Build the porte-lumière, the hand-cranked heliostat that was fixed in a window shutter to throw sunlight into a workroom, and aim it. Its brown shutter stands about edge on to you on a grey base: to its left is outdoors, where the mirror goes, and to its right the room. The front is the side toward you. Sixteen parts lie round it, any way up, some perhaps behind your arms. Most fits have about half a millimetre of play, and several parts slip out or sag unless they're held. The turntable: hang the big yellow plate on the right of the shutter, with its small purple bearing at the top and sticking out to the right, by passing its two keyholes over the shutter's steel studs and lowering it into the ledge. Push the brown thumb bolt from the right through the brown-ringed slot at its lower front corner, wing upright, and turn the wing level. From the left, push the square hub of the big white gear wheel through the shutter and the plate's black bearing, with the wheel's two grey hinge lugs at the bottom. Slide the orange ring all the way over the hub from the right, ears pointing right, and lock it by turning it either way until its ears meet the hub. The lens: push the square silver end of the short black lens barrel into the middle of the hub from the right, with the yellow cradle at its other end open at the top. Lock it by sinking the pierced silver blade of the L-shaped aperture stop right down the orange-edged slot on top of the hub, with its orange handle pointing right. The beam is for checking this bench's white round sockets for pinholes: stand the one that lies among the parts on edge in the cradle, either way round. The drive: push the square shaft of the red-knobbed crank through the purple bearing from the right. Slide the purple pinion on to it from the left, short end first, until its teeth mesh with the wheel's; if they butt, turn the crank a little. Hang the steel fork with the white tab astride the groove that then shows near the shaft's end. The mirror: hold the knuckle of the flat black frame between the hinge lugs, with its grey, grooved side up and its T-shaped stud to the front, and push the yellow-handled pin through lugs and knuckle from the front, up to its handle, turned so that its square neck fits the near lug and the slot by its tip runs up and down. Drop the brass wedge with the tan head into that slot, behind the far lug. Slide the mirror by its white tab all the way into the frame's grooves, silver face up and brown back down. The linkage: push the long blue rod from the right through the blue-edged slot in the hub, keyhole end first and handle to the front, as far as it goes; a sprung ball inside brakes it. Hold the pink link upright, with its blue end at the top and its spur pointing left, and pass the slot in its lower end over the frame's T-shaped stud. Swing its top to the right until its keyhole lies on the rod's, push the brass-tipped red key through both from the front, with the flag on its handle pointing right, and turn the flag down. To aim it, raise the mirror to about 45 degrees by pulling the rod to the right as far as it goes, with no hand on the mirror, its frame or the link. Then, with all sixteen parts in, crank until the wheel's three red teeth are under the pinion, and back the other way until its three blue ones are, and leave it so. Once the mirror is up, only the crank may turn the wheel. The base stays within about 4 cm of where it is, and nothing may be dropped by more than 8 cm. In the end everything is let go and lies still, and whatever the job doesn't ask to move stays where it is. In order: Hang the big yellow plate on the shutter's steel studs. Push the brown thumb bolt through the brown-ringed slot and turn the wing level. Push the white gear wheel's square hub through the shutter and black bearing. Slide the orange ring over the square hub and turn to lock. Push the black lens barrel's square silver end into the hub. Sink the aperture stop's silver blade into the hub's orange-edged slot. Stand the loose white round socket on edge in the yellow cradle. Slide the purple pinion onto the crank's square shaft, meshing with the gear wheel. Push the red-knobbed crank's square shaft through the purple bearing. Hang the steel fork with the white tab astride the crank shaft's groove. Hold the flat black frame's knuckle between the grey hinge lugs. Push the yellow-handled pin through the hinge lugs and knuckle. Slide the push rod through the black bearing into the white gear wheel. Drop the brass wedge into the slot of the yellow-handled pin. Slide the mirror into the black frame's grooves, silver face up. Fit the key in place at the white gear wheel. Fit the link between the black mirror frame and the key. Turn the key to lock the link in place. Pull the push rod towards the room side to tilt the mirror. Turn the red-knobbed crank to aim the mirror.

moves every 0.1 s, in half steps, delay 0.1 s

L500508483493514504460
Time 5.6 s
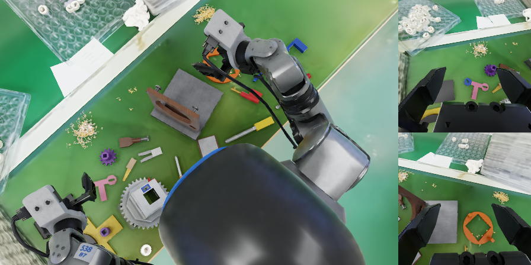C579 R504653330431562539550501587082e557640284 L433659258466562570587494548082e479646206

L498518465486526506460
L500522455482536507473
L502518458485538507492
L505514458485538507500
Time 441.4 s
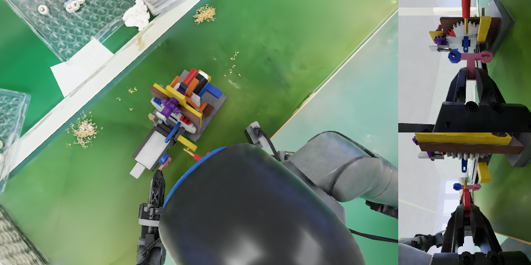C579 R507662269400502507502600500008e582628255 L480665265508500600500600500014e467631191

L482498510
L486498506
L486498506
L487498504
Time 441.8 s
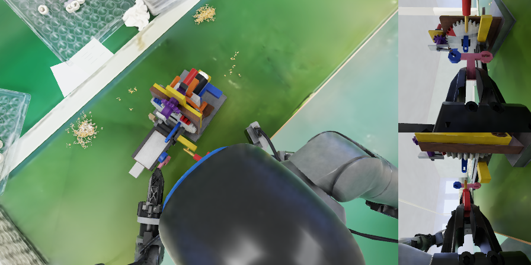C579 R507662269400502507502600500008e582628255 L480665266509500600501600500014e467631192

L487498504
L487498504
L487498504
L489498503
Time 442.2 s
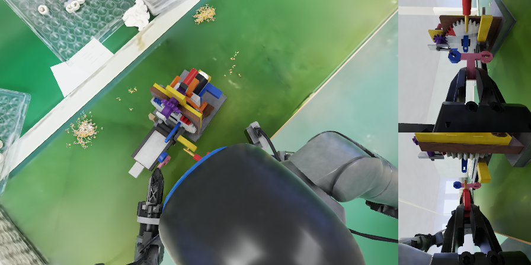C579 R507662269400502507502600500008e582628255 L480665266509500600502600500014e467631192

L500500500500500500490
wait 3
L500500500500500503490
L500498500500500506490
L499498499
hold
L496498499
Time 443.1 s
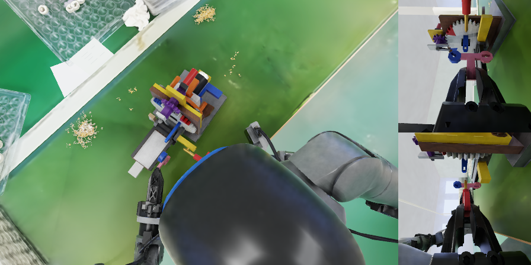C579 R507662269400502507502600500008e582628255 L480665266509500600501600500014e467631192

L494498497
L494500497
L496498496
L496498496
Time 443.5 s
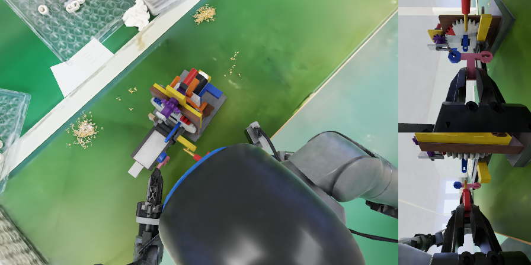C579 R507662269400502507502600500008e582628255 L479665266509501600501600499014e467631192

L494498497
L494498497
L494498497
L494498497
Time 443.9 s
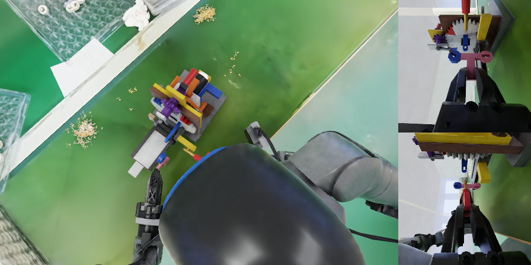C579 R507662269400502507502600500008e582628255 L479665266509501600500600499014e466631192

L497498500
L497500500
L499502501
L497502503
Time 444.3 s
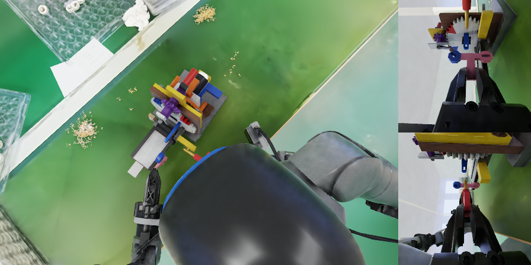C579 R507662269400502507502600500008e582628255 L478665266509500600499600500014e466630192

L497500503
L496500504
L494502506
L496502504
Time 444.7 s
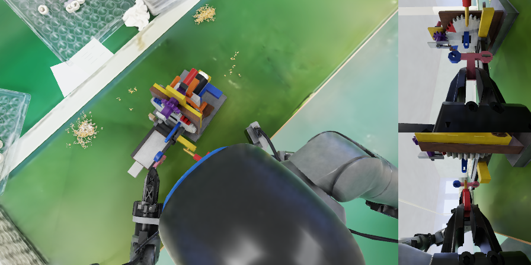C579 R507662269400502507502600500008e582628255 L477664267509500600499600500014e466630192

hold
hold
hold
L500500503493500504490
L501498504487498510490
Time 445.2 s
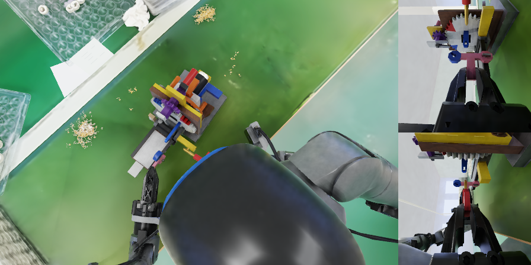C579 R507662269400502507502600500008e582628255 L477665267509501600499600499014e466630192

L506496506483498514490
L506496506480498517490
L506494506480500517490
L506494506479500516490
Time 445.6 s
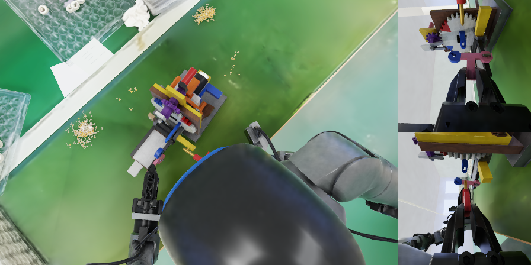C579 R507662269400502507502600500008e582628255 L477664268508512599492599489014e465628191

L507496504480500514490
L507496504482502516490
L507496504480502517490
L507496504479502516490
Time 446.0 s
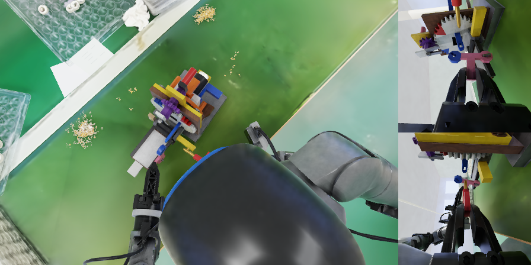C579 R507662269400502507502600500008e582628255 L478664269506524597484596477014e463626191

L507496504479500516490
L509498506479500516490
L507498504480500517490
L507498504480502517490
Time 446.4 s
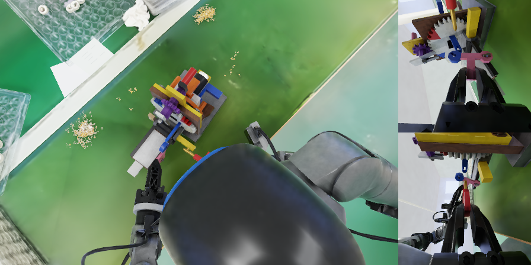C579 R507662269400502507502600500008e582628255 L479663270504537593475590465014e462625191

L507498504480500517490
L510498504479500516490
L509498506480500514490
L506496506482500516490
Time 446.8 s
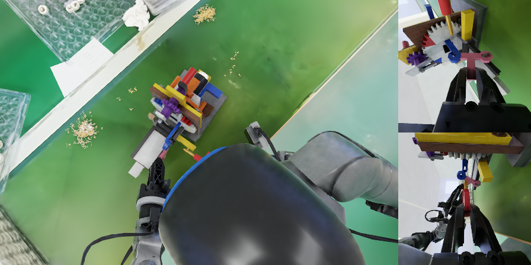C579 R507662269400502507502600500008e582628255 L480663271500548588467583455014e462626193

L504498504483500514490
L504498504483500514490
L503498503486500511490
L503498503489500511490
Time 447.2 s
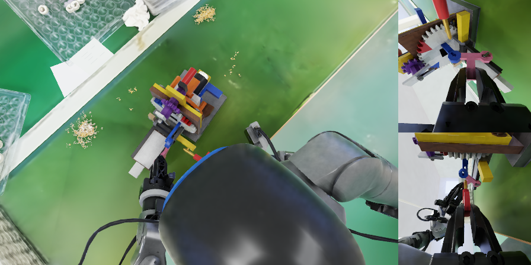C579 R507662269400502507502600500008e582628255 L480663272496557582461575446014e461627196

L503498503489500511490
L503496503489500511490
L501498501493502507490
hold
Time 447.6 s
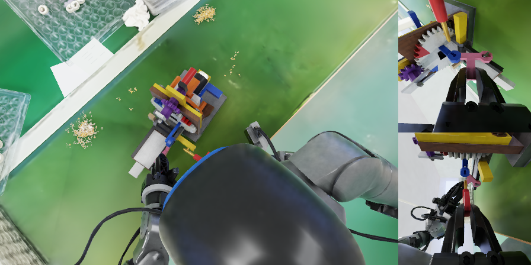C579 R507662269400502507502600500008e582628255 L481663272493563578457568441014e461629199

hold
hold
L501498499500500506490
L501498499500498508490
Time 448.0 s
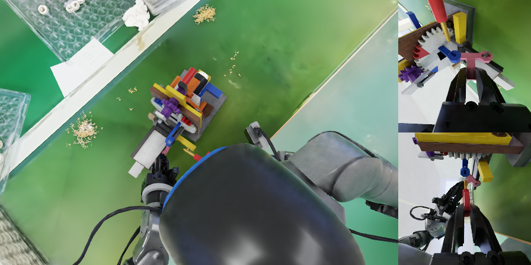C579 R507662269400502507502600500008e582628255 L481663272493563577456568441014e461629199

L503496500502498510490
L503498500503498508490
L503498500501498507490
hold
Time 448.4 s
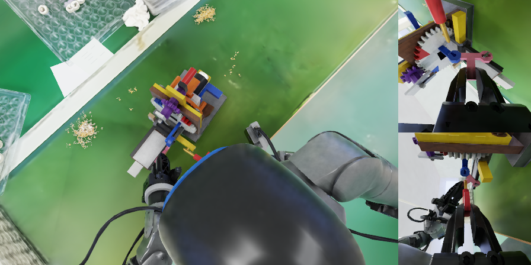C579 R507662269400502507502600500008e582628255 L481663272488562577454566440014e462631199

hold
hold
hold
R493504501501504504494
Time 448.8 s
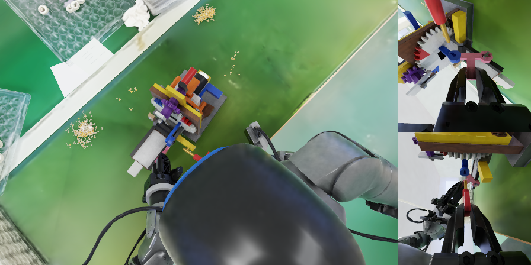C579 R507662269400502507502600500008e582628255 L481663272487562578453565440014e462631200

R486506503503506508494
R487506502504504507494
R490508499503502506494
R489506500503502506494
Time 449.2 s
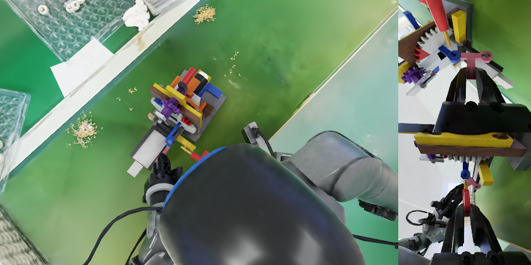C579 R506663270401498510499600501008e580630254 L481663272487562578453565440014e462632200

R489506500503502506494
R492502500
R490502502
R489500503
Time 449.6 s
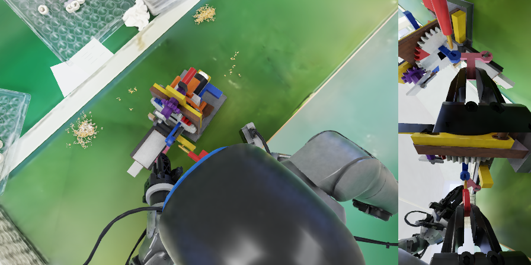C579 R504664270401496511496600502008e578632254 L481663272487562578453565440014e462632200

R487500504
R493500501
R494500500
hold
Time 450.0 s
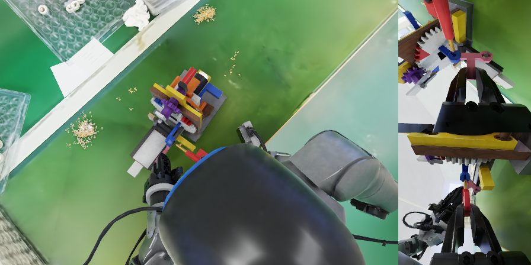C579 R503664271401496511496600503008e578632254 L481663272487562578453565440014e462632200

hold
R494498500
R492498503
R492498503
R493498504
R493498504
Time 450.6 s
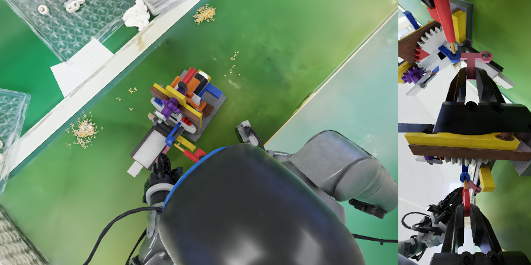C579 R502664271401496510496600503008e577633255 L481663272487562578453565440014e462632200

R492498506
R493498507
R494498506
R494498506
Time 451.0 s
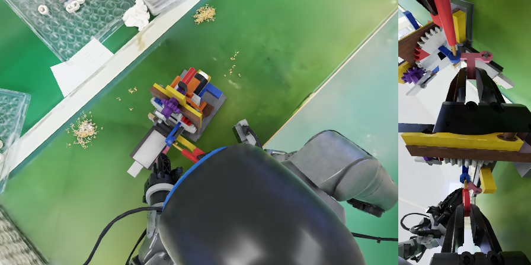C579 R501664272401496510496600503008e577633255 L481663272487562578453565440014e462632200

R493498507
R492498509
R490498510
R487498510
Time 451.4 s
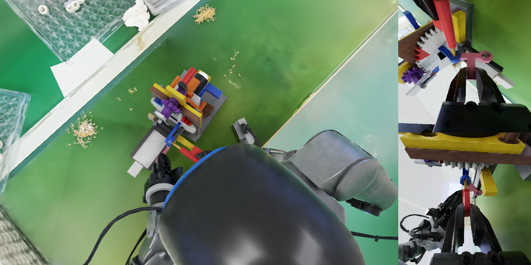C579 R500664273401496511496600503008e576634256 L481663272487562578453565440014e462632200

R486498511
R487498510
R487498510
R500500500
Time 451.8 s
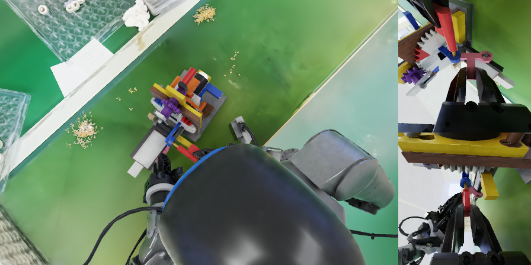C579 R498663274401496511496600503008e576635256 L481663272487562577453565440014e462632200

R500500500
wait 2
R493498504
R487498507
R486498509500502500494
R483498511
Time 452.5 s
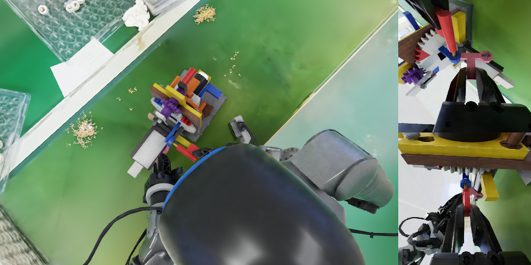C579 R497663274401496511496600503008e575635257 L481663272487562577453565440014e462632200

R485498513
R486498511
R492500509
R497500506
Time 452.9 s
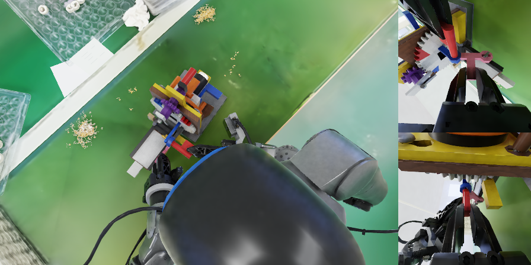C579 R495663276401496512496600503008e574636257 L481663272487562577453565440014e462632200

R497500506
R496500504
R497500506
R497500506
R497500506
R496500504
R499500504496502504494
R500500506490502507494
R501500504486500511494
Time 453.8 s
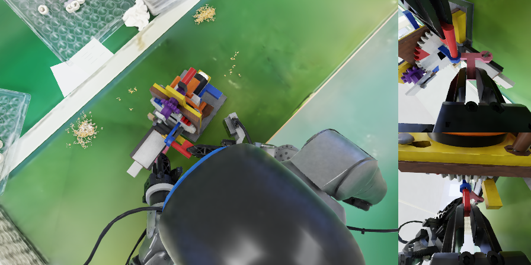C579 R495663276401495511495600502008e573637258 L481663272487562577453565440014e462632200

R501500504485500513494
R500500506482500513494
R500500506482502513494
R499500504482502513494
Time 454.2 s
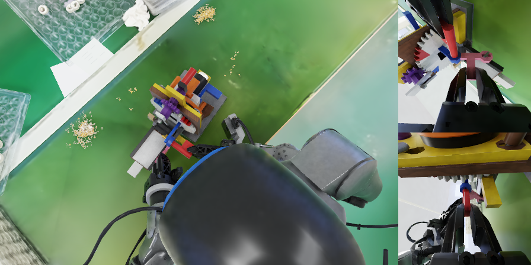C579 R495664276401489511488599492008e572638259 L481663272487562577453565440014e462632200

R499500504485502513494
R500500506489502509494
R500498506496502504494
R501498507
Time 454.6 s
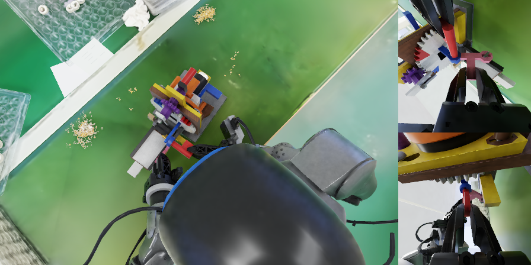C579 R495664276402485512483597484008e570639260 L481663272487562577453565440014e462632200

R500498506
R500498506
R500498506
R500498506
R500498506
R499500504
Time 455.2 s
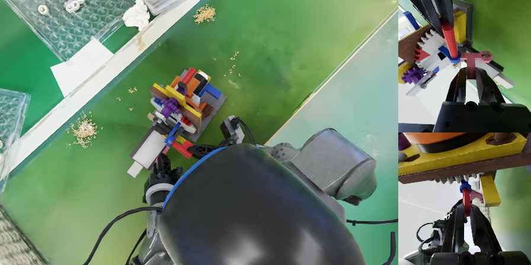C579 R495664276402484512482597483008e570639260 L481663272487562578453565440014e462632200

hold
R501498501500502500514
R503498503500502500509
R501498499500500500505
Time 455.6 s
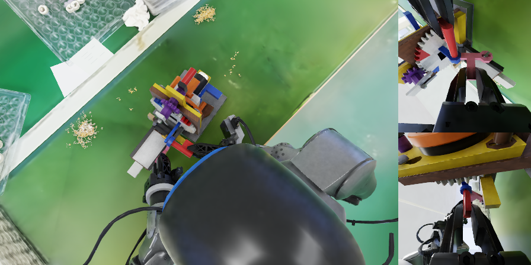C579 R495663277402484514482597484014e570639260 L481663272487562577453565440014e462632200

R500500494
R518502493
R534504491
R545506488
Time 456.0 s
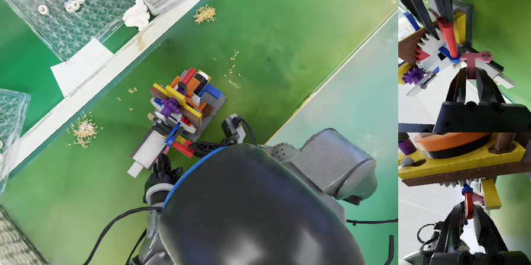C579 R497663277402483515481597485016e571638260 L481663272487562577453565440014e462632200

R545508488
R548510488
R548512488
R523492497505496483500
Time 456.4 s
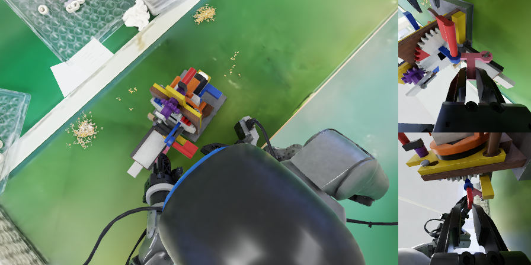C579 R504664276403482516480597484016e575635259 L481663272487562577453565440014e462632200

R496472504510494470500
R479456504512494465500e529468467
R473456507514494466500e518476467
R480472503514494463500
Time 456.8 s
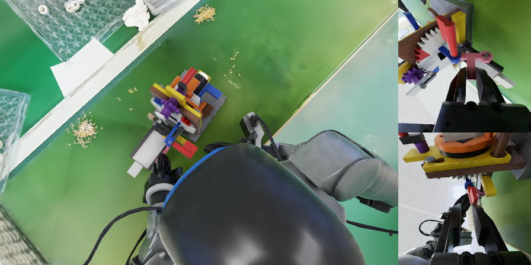C579 R504660276401498513497599489016e580631257 L481663272487562577453565440014e462632200

R483486500515492462500
R489500500511494466500
R492508503510496470500
R499512501505498480500
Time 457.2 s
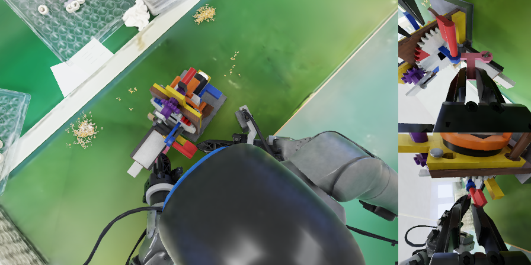C579 R501658277402518510517598496016e581629254 L481663272487562577453565440014e462632200

R496510501504498490500
R493510499503498494500
R490512499
R491516494
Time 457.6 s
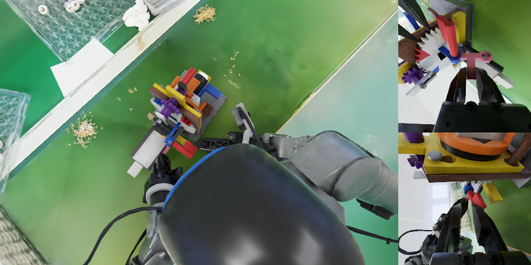C579 R499658278403522511522598498016e580630255 L481663272487562577453565440014e462632200

R496514493501496496484e490508490
R500512492501496496484e493504490
R504510490501496496500
R506508497503498494500
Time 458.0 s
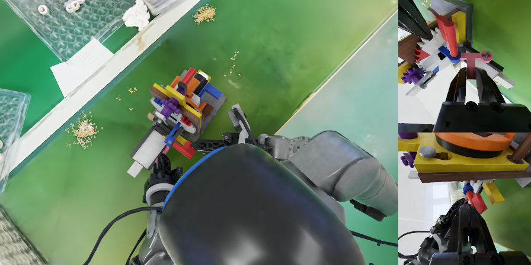C579 R497659277403522510521598497000e578632254 L481663272487562577453565440014e462632200

R506506497
R506506497
R504504499
hold
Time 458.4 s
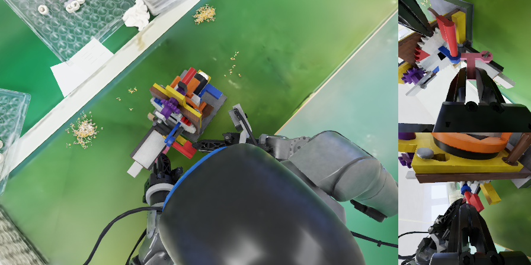C579 R498660278403523511523597498000e578631254 L481663272487562577453565440014e462632200

hold
hold
R500504497499498499500
R500508494
R499512493497496500500
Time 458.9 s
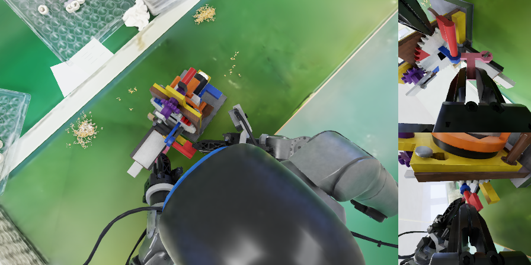C579 R498660277403524510524597498000e578631254 L481663272487562577453565440014e462632200

R499514493
R496512493
R497512494
R494512497
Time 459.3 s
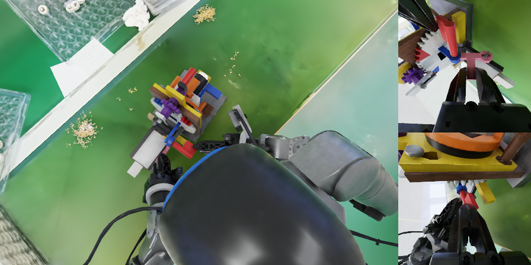C579 R498662277404524509524597498000e578632254 L481663272487562577453565440014e462632200

R493514499
R491514497
R494516494
R496520490
